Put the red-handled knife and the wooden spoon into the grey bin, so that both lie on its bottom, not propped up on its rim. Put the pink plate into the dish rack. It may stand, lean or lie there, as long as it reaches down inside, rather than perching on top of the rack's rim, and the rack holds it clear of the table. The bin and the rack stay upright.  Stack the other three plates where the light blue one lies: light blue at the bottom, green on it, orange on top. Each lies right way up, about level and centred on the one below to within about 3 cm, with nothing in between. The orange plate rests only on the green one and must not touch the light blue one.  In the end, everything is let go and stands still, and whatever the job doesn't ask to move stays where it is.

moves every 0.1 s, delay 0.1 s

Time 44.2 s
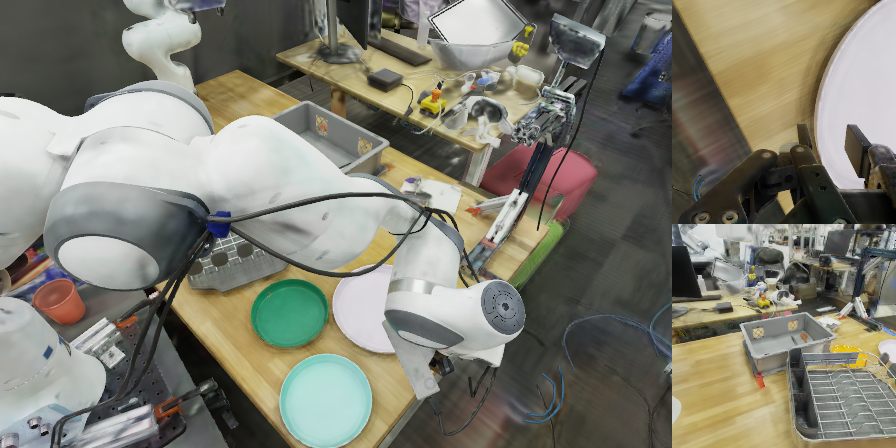C546 R537690347485593533463464586032e452556321

hold
R500498501
R499498501
R499498501
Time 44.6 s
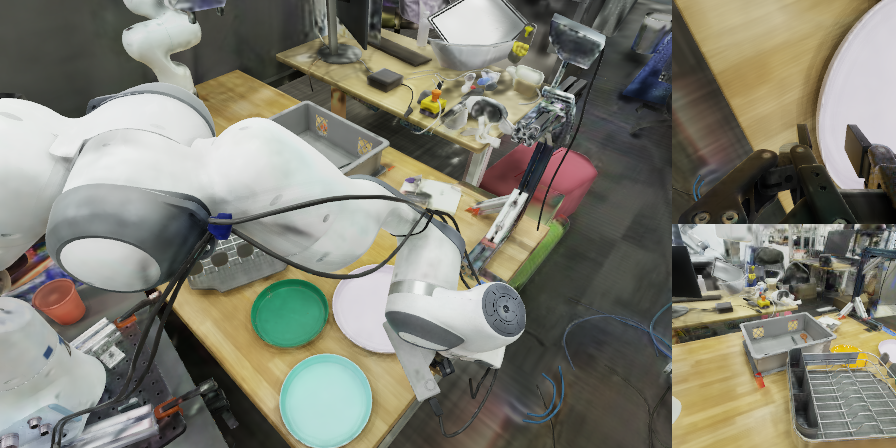C546 R538690347485593533463464586032e452557321

hold
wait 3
R497507503
R496516507
R495523509
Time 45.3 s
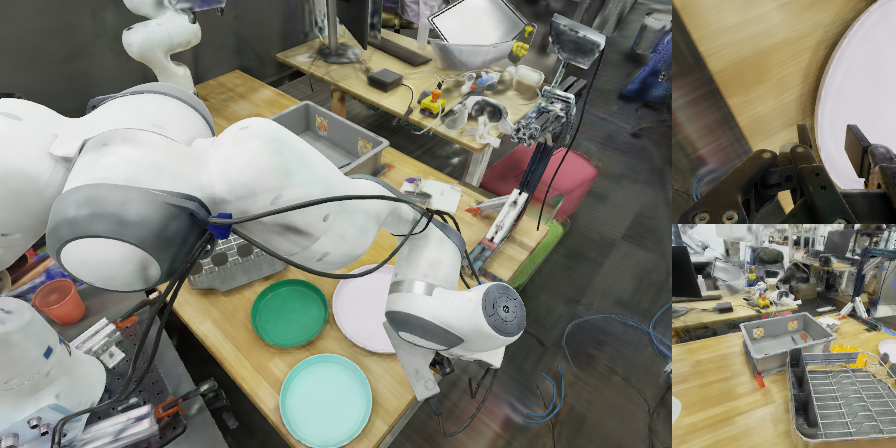C546 R537691348485593534463463585032e452557321

R495528510
R498528508
R501526506
R504521505
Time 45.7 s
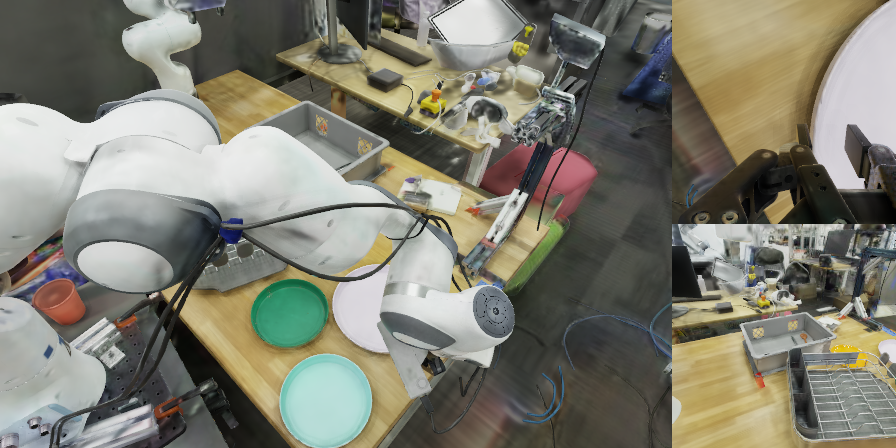C546 R534697350483593533463463585032e453560322

R506517504
R507513503
R508511503
R508509503
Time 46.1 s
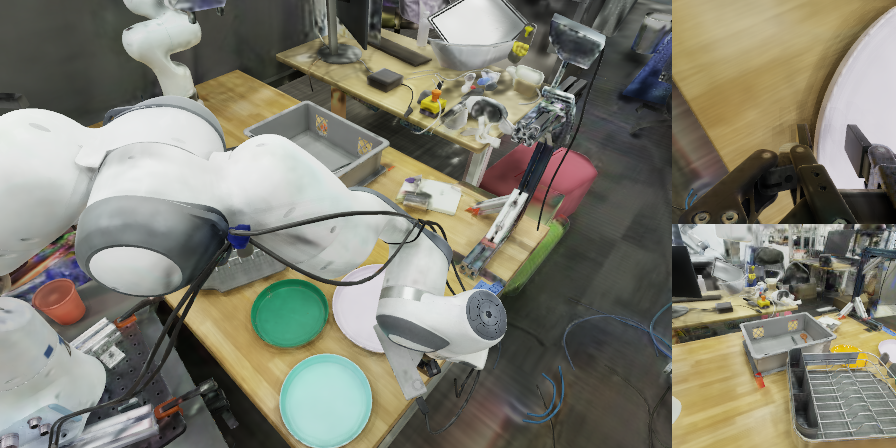C546 R533700351483593533463463585032e454561323

R508508502
R508507502
R508507502
R507506502
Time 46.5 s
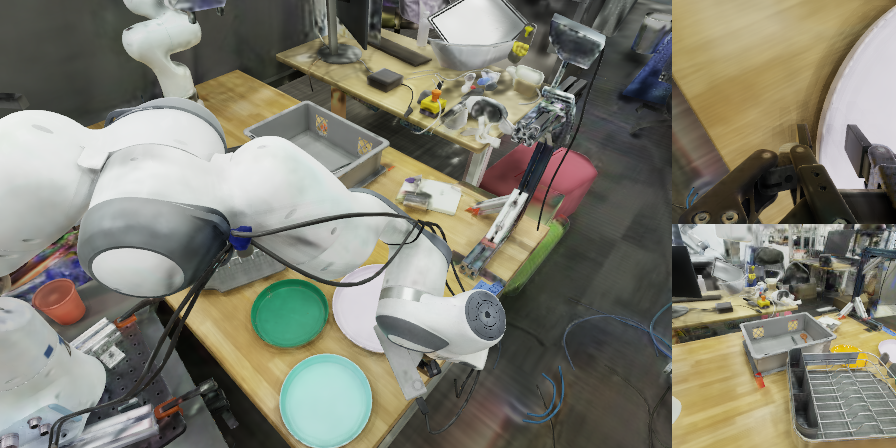C546 R534700351484593533463463586032e454562323

R504505502
R503502501
hold
hold
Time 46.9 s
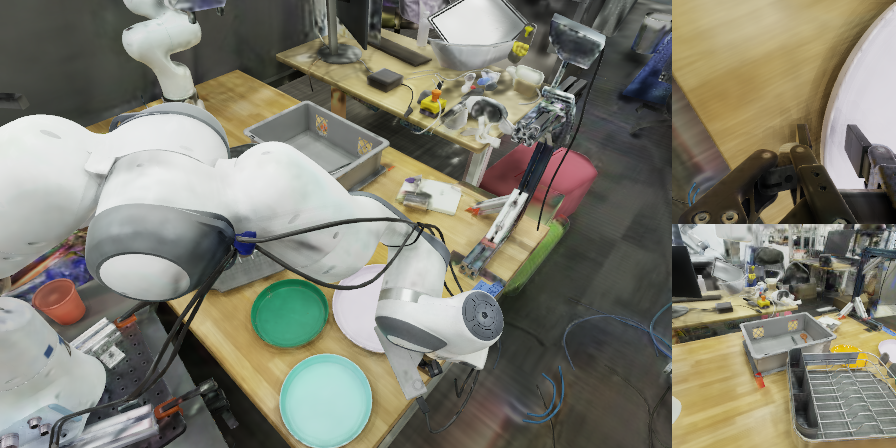C546 R535702352486593533463464586032e454563323

R500498499
R499499499
R498499499
R498499499
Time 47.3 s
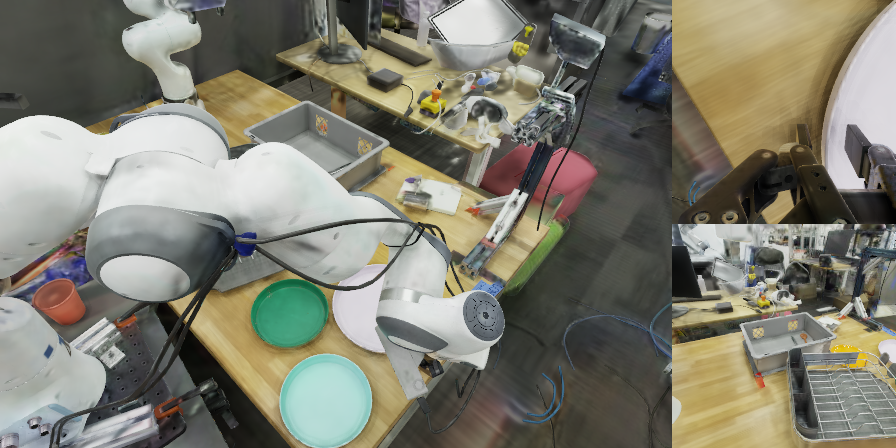C546 R536702352486593533463464586032e454564323

R498499500
R498499500
R498499500
R498500500
R498499500500499501468
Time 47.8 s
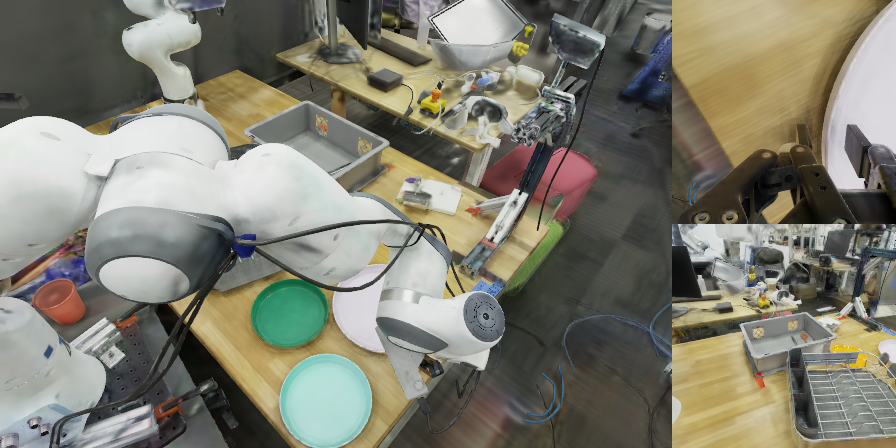C546 R536702352486593534463464586032e454563322

R498499500500499501468
R498499500500499501472
R498499499500499501482
R498499499499499501492
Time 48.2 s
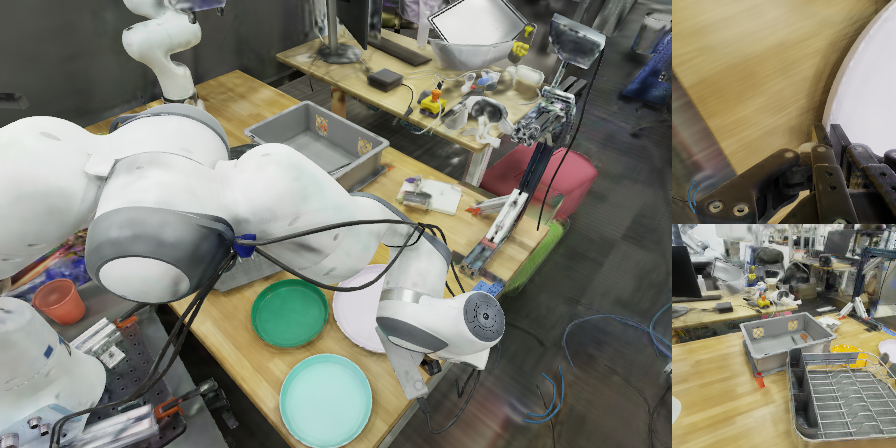C546 R536702352486593534463463585007e454563322

R498499498499500500493
R498499498499500500493
R498499498499500500493
R498487498
R498476498
R498451498
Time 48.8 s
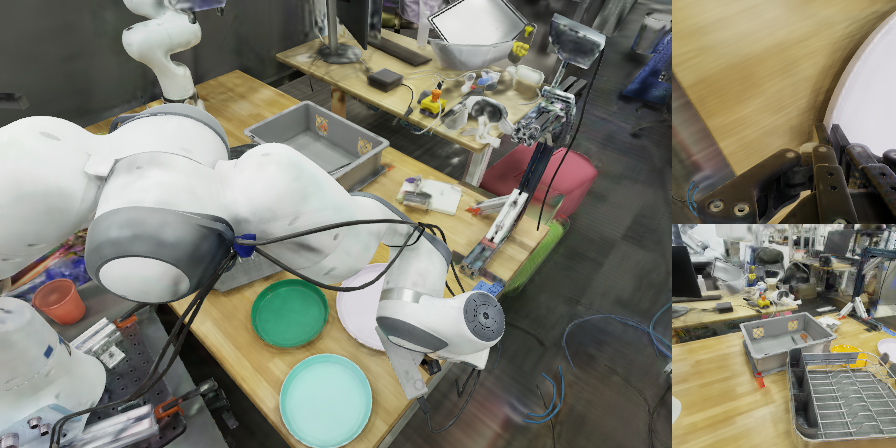C546 R536701352486593534463464585007e454561322

R497429499
R495410499
R491400500
R482399505
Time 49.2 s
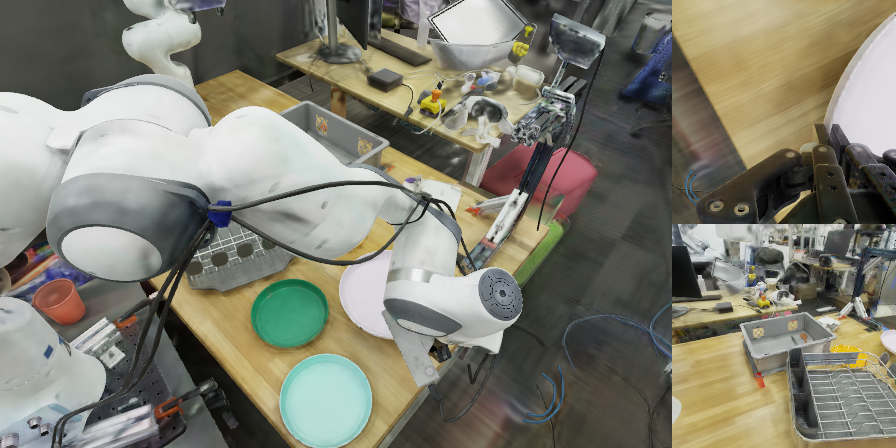C546 R538681352486593534461463585007e448551322

R473402509
R457414520499502502493
R444425530
R430445542499501502493
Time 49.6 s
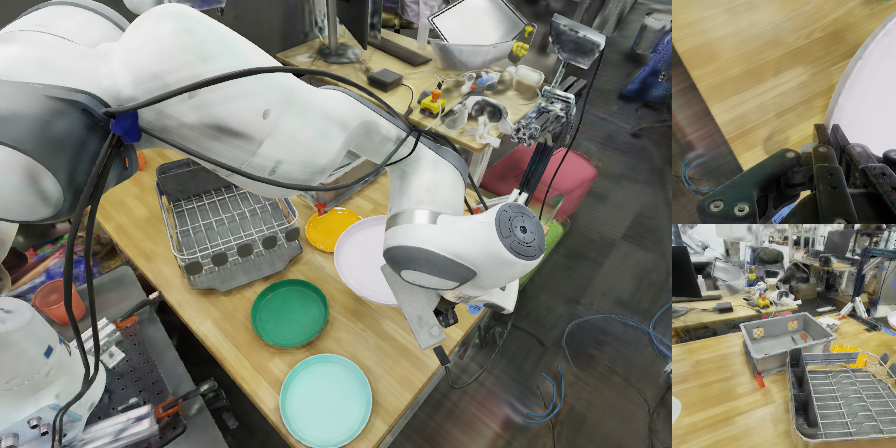C546 R532654356485593534461463584007e437535323

R420461549
R415477553500502501493
R415487554501503499493
R417493552501504498493
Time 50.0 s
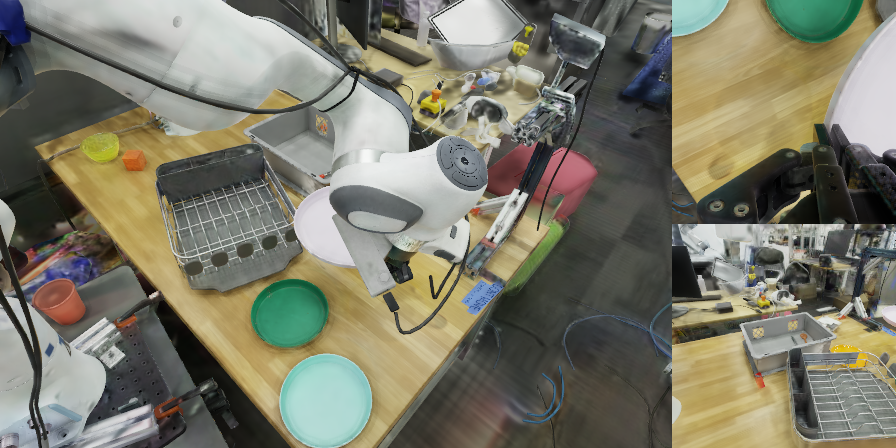C546 R509645371481592534460461583007e422522326

R419495551501504497493
R421494550501505497493
R422493550501505497493
R423492549501505497493
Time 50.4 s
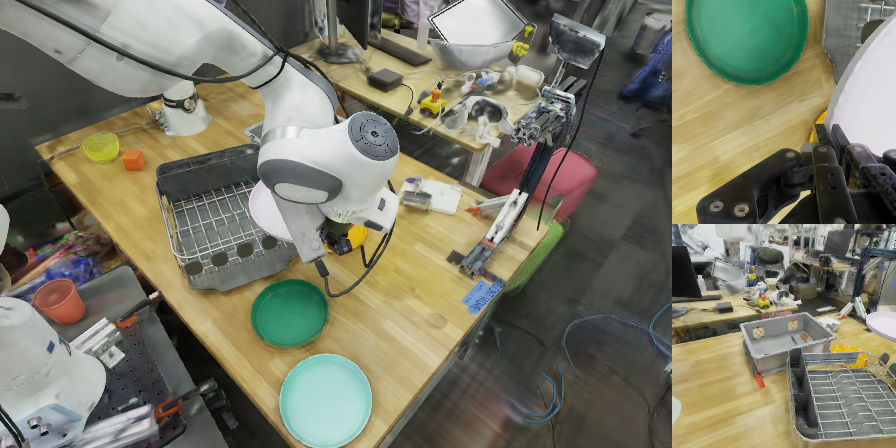C546 R484646386479591535460459582007e408515329

R425492549501504497493
R426493549500504496493
R427494549500505496493
R428499549501505496493
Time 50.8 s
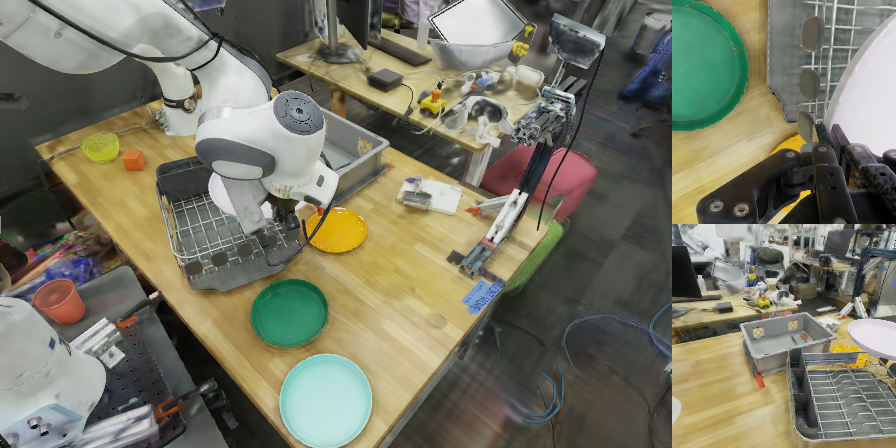C546 R459646401479591535460459582007e396511331

R430504548501505497493
R441518541501504497493
R451530535501504497493
R472534522501505498493
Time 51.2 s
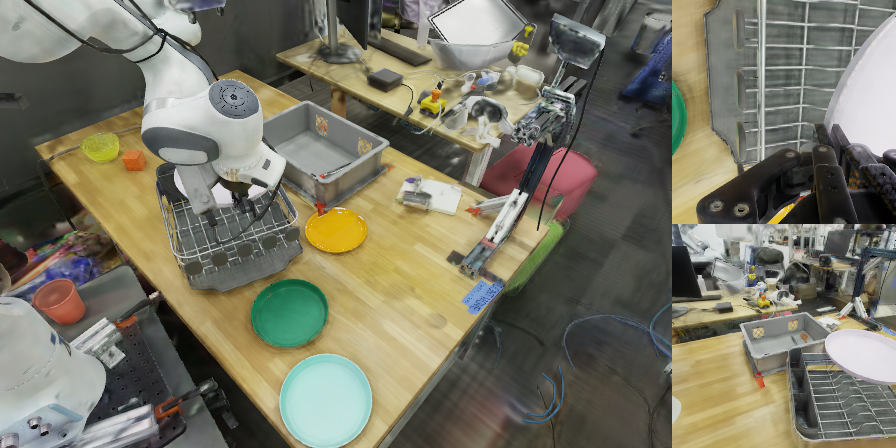C546 R437650414480591536459459581007e389511334

R489535513501504498493
R503526507501503498493
R509516505502503498493
R510507507502503498493
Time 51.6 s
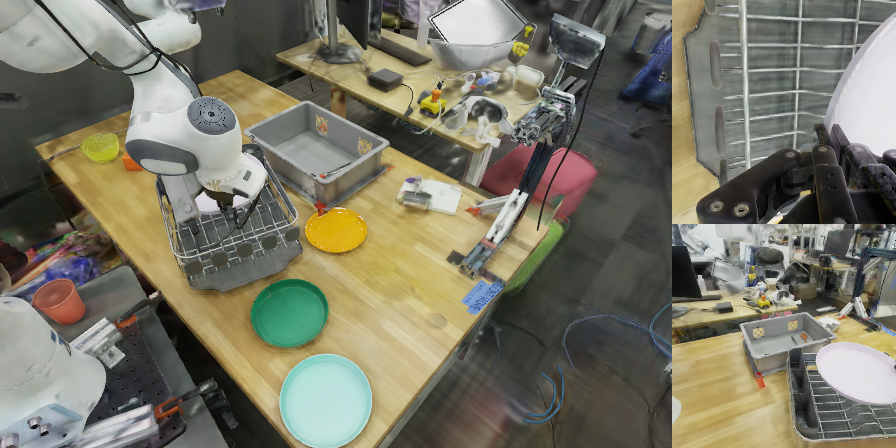C546 R432659415480591536461459582007e392512338

R510501509502502498493
R510498509502502498493
R510498508502502498493
R508499507
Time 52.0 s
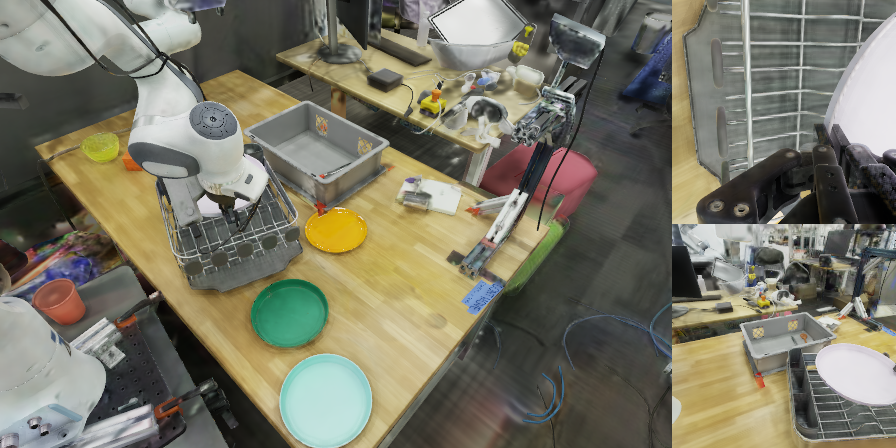C546 R433659416481591537461459582007e394512339

R504501504
R502502502
hold
hold
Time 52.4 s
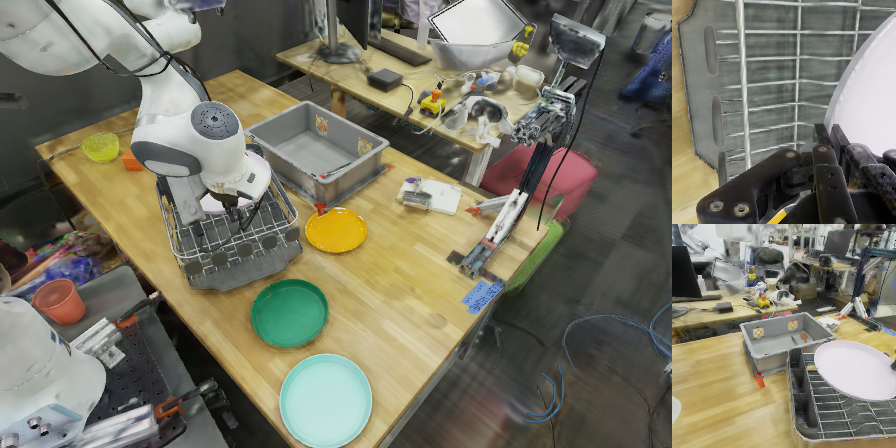C546 R435659417482591538462458582007e395513339

hold
hold
hold
hold
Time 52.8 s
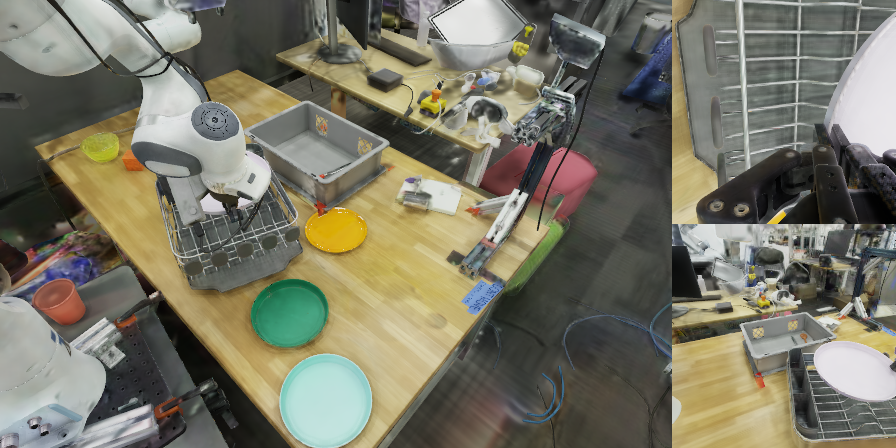C546 R435659417482591538462458582007e395513339

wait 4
R499504501494499497493
R499510502489497494493
R498521502483496491493
R496522503485497492493
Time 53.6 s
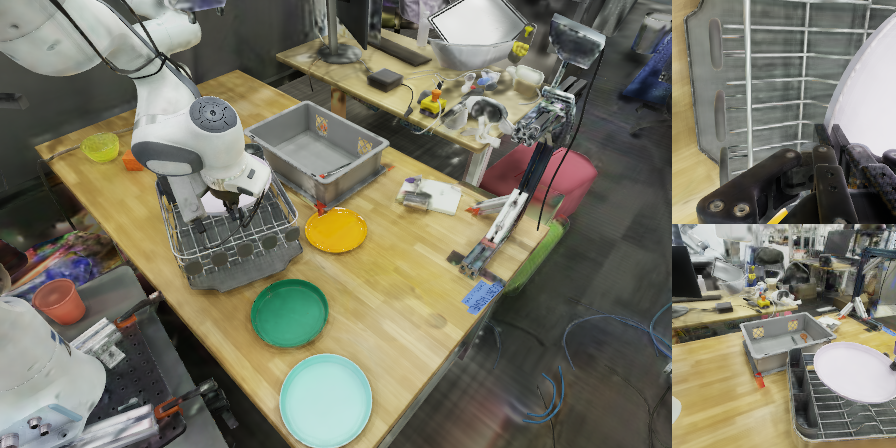C546 R435660418486594530456467584007e396514341

R495529503484497492494
R497527501487498494494
R499528500490500496494
R501529501494501498494
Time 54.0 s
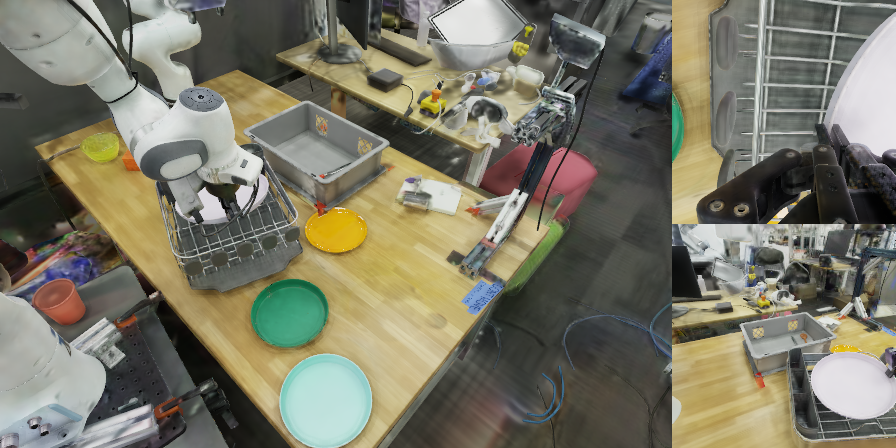C546 R434667418493598517451482585007e399516346

R502523501497501499494
R502518501
R501512501
R501508501
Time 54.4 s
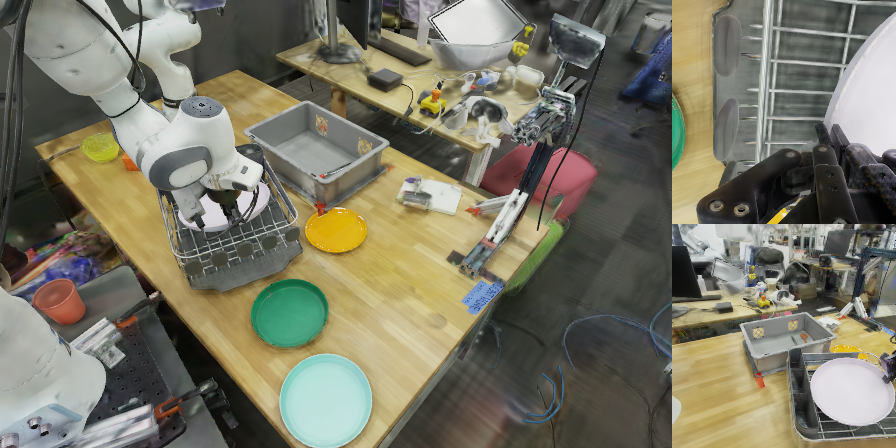C546 R434672418494599515451484585007e402518349

R500505501
R500504500
R500504500498501500518
R500505500498501500518
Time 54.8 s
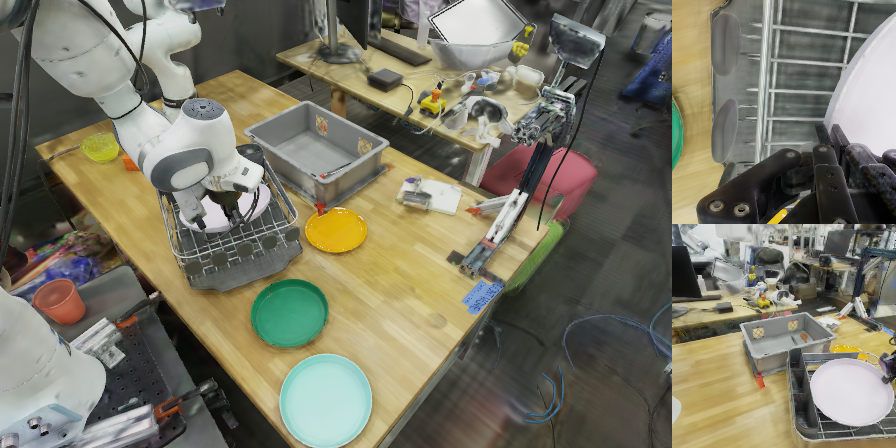C546 R434673418494599515451484585008e402519350

R499504500499501500516
R499504499499501501506
R499503499
R499503499
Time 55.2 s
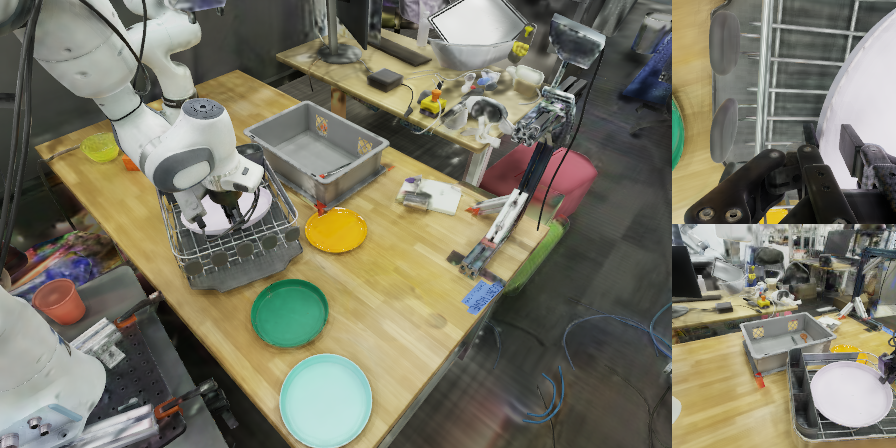C546 R434673419495599515451485586024e403519351

R499502499
R499502499
hold
hold
